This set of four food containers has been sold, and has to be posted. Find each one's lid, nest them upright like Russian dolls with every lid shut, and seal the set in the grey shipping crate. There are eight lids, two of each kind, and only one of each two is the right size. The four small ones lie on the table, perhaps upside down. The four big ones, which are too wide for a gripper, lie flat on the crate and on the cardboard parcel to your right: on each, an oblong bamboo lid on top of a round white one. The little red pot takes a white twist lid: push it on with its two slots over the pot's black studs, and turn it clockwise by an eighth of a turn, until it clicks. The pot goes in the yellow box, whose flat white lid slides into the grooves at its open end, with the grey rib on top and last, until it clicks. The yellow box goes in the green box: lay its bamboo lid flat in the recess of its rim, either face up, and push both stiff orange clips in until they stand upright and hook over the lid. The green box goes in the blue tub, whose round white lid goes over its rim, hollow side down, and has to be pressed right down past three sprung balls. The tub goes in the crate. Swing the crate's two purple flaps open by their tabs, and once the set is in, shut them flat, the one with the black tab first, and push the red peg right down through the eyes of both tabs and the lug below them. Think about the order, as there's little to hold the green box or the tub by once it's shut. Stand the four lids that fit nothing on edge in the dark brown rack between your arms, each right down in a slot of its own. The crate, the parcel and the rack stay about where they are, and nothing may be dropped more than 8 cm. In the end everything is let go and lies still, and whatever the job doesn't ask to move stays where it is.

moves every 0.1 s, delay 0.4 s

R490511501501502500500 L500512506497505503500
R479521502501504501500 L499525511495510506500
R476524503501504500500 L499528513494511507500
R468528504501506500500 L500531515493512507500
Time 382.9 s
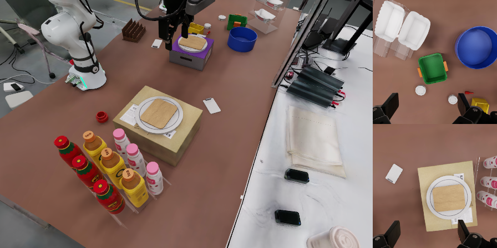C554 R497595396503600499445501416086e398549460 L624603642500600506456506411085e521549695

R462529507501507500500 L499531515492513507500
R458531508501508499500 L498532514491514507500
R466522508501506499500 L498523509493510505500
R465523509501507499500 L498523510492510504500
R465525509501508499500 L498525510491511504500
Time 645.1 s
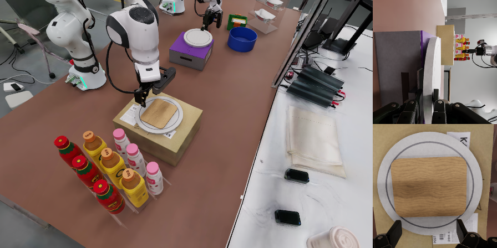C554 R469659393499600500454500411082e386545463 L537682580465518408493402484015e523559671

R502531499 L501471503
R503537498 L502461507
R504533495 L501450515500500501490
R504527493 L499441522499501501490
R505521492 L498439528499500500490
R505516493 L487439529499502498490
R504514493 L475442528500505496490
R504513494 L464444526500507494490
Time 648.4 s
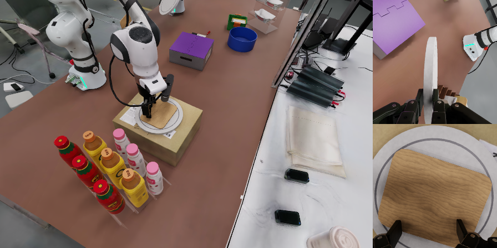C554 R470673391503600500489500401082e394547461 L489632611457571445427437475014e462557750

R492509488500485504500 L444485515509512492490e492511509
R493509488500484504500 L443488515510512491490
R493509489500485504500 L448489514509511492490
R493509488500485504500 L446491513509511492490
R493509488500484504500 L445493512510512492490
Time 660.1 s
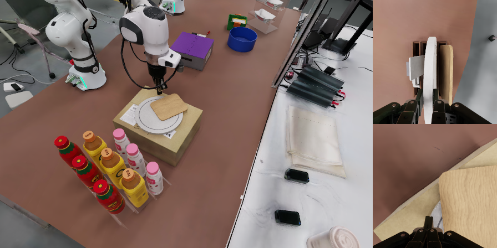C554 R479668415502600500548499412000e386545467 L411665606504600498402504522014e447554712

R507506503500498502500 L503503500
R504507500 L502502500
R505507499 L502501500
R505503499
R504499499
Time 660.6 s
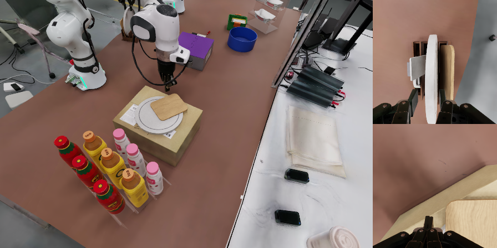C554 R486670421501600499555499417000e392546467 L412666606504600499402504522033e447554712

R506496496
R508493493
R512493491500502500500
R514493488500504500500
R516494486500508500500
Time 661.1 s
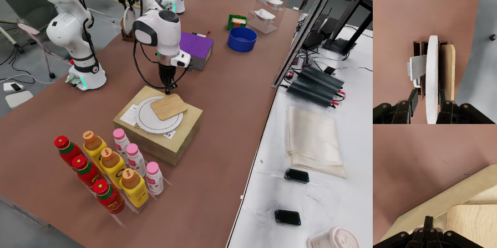C554 R486674421499600499555500417000e395547467 L412666606504600499402504522033e447554712

R517495485500512501500
R517495485500515501500
R517495485500516502500
R516494485500517502500
R516494485500517502500
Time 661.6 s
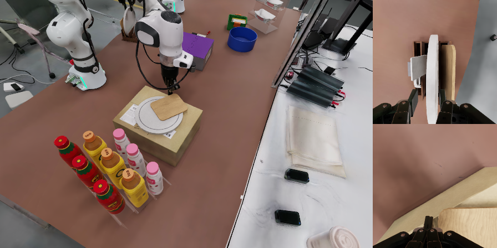C554 R490673419501600500553499415000e398547466 L412666606504600499402505522033e447554712

R515493484500518502500
R514493483500518502500
R514492483500518502500
R514492482501517502500
R513492482501517502500
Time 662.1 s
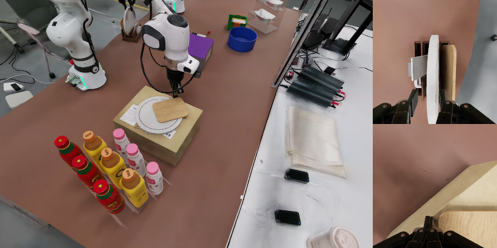C554 R496674414502600500538499407000e404550465 L412666606505600498402505522033e447554712

R513493481500518503500
R512493481500518503500
R511493482500517502500
R508493486500513502500
R506492487500512502500
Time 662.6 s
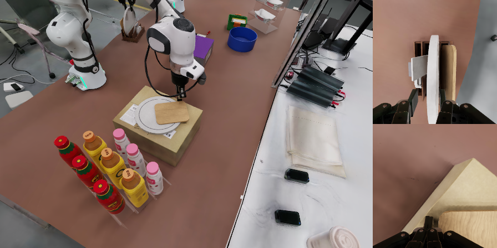C554 R502674408502600500518500402000e410553463 L412666606505600498402505522033e447554712

R505491489500512502500
R505491489500512502500
R504491490500510502500
R504491490500510502500
R504492490501510502500
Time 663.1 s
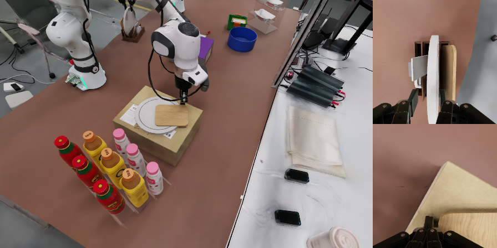C554 R505674404502600500505500400000e414555461 L412666606505600498402505522033e447554712

R504492490501510502500
R503492491500508502500
R501491494500506502500
R500491496500505502500
R500491498500504502500
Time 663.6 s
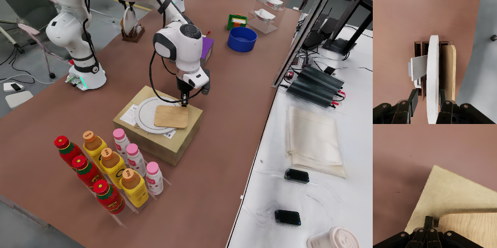C554 R506674401502600500496500400000e416556461 L412666606505600498403505522033e447554712

R499491498500504502500
R499491498500504502500
R500492498500503502500
R500494499
R500497499
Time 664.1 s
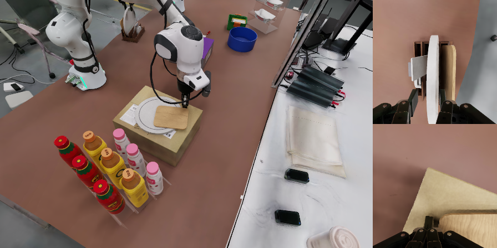C554 R507674400502600500492500400000e417557460 L412666606505600498403505522033e447554712

hold
hold
hold
hold
hold
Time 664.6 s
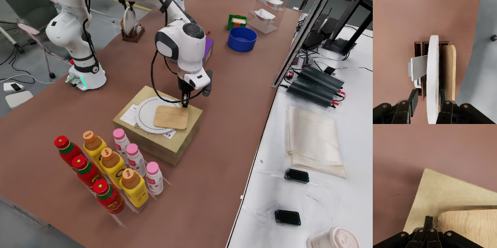C554 R507672399500600501489501401000e417557460 L412666606505600498403505522033e447554712

hold
hold
hold
R498486497499498500514 L500489501
R497473495499496500500 L500477501
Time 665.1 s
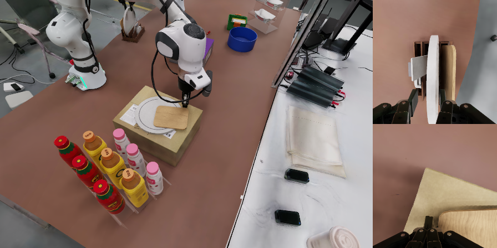C554 R507672400500600501489501401000e417557460 L412666606505600498403505522033e447554712

R492471485500490500520 L500463501
R486472477501484500508 L501454500500500500500
R484480477501483499506 L501458499
R483487476501482499513 L517472497498496502500
R483492478501480500512 L533487495496492505500
R485493480501480500512 L545498495496489507500
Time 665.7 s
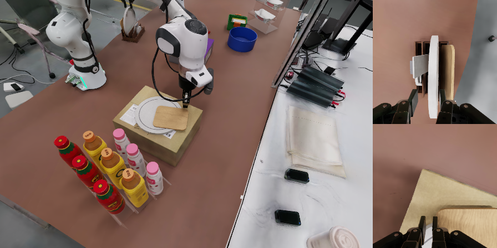C554 R507666396499600499495499400020e416557460 L412658606503600498402503521033e449553715

R487493483502479500507 L549508495495487509500
R489493485502479499506 L549515494494487509500
R490494486502479499506 L549518494493487509500
R493495491501484499500 L537515497495491505500
R494496492501484500500 L538514497495491504500
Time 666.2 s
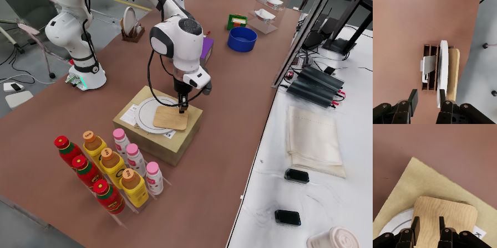C554 R502664387499600498514499401033e415556458 L420650605496600495401497514033e453551719

R494496492501483500500 L539513496494490505500
R494496491502481499500 L545514495493489507500
R495496493502485499500 L537513498495492504500
R494497492502484499506 L539515500495491504500
R495497492502483499506 L539515499495490506500
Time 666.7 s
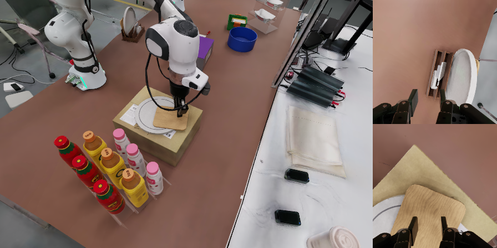C554 R499662382499600498533499406039e414556456 L434654602484598489401484499033e458549722

R494497491502480500506 L544516498494489507500e513495499
R496497494502485500500 L536514500496492505500
R496497493501484500500 L535516500496491505500
R496498492501483499500 L534517498496491507500
R496498491501480499500 L540520497496489508500
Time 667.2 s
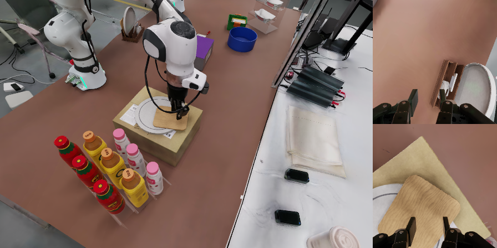C554 R498662378499600499549499413045e413556455 L448657599476595479405473488033e460548723

R496499493501485499500 L531519499498492506500
R496498492501484499500 L532521498499492507500
R496498492501483499500 L533522496498491508500
R496498491501480499500 L539524494497490510500
R497498492501485499500 L531523497499493507500
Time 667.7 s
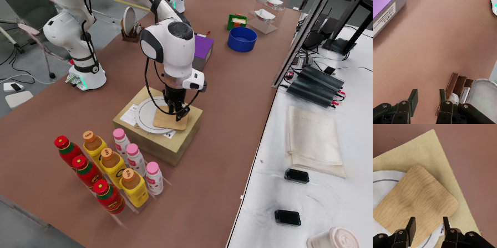C554 R496661375499600499564500423045e413557454 L464659597471590468410463478033e463547723

R497498492501484499500 L534524497499492507500
R497498492501483499500 L536523495498491508500
R497498491501480499500 L543524494497489509500
R498499493501484499500 L535522496499492507500
R497499492501484500500 L536524496500492507500
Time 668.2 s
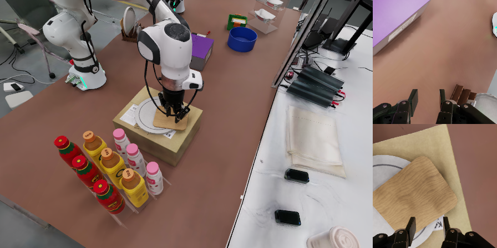C554 R494660372499600499576500435045e412557453 L476662596466584459418452470033e469544718

R497499492501483500500 L537524495499491509500
R497499491501481500500 L542523492498489510500
R498499493501485499500 L532520493499492508500
R498499492501484499500 L532520492499492509500
R497499492501482500500 L533520490498492511500
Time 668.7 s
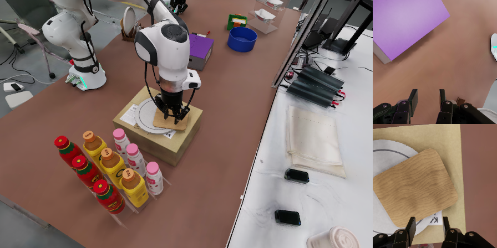C554 R493660369499600499586500450045e412557452 L490666594463578449428442463033e476543711

R497499491501480500500 L539521490496490512500
R498500493501485500500 L531520492498493510500
R498500493502485499500 L533522492498493510500
R498500492502483500500 L534521491497492511500
R497500491502481500500 L539522490496490512500
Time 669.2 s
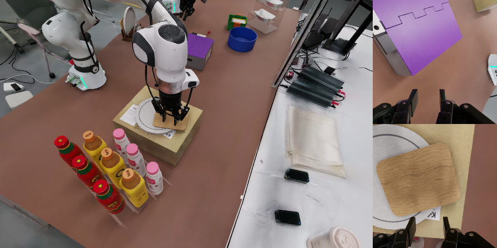C554 R492659366499600499595500468045e411557450 L506669592463570439441432457033e485542703

R498500493501485499500 L530520492497493510500
R499500495501490499500 L532522492497493511500
R500501498501493499500 L534522491497492511500
R502501499501495499500 L539523490496490512500
R502501500501496499500 L529521492497493510500
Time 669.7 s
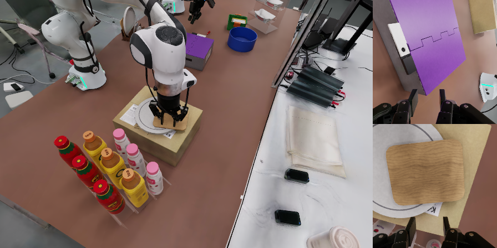C554 R490659364499600499599501483045e411557449 L518673590464563431453424455033e495543697

R501500499501496499500 L529523492497493510500
R500500498501497499500 L528522492497493510500
R500500498 L528522492497493510500
L525521493497493510500
L516519494498496508500
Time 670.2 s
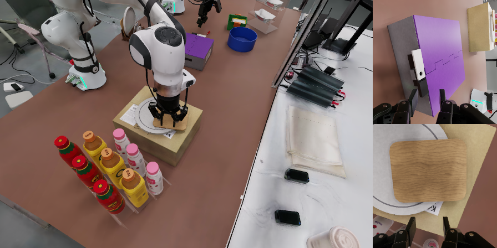C554 R490659363499600499599501488045e411557449 L532676588466555424467417455033e506545691

R502500502 L507521492499498506500
R501500501 L500521490499499504500
L497521490500500504500
L495521490500500504500
L494521490500500504500
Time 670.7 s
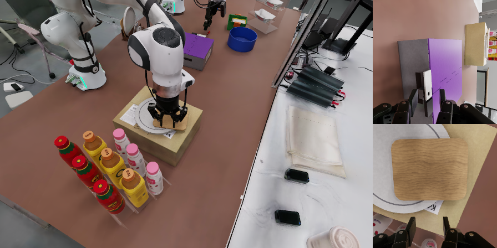C554 R490659363500600500600500490045e410557448 L543679586469549419478413456033e516549687

L493520490500500503500
L492521490500501503500
L491520491501501503500
L491518493501501503500
L491516495501501503500
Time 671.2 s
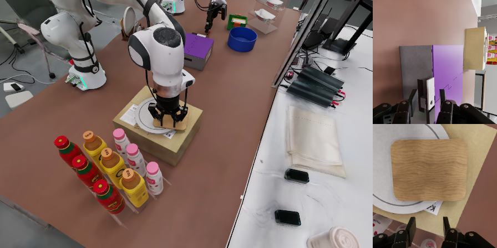C554 R490659363500600500600500490045e410557448 L545682583471547417481412456033e520551685

L491514496501502502500
L491513497501502502500
L491513497501502502500
L491513498502502503500
L492512498
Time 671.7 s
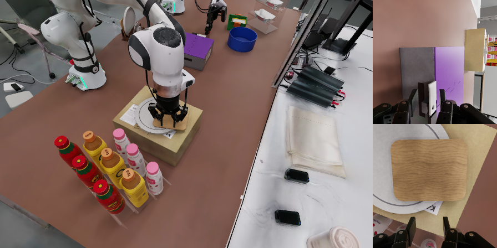C554 R490659363500600500600500490045e410557448 L545684581471547417482412457033e522553683

L496509499
L500506500
L502502502
L503500503
L501499503
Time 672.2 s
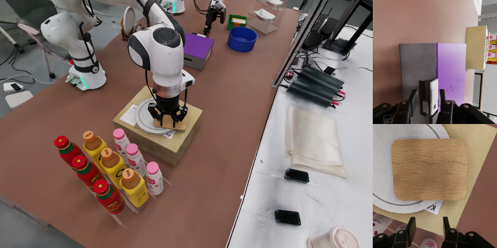C554 R490659363500600500600500490045e410557448 L542686580469546417483411457033e523554681

L500498503
L499498502
L498498502
L499498501
L499498501
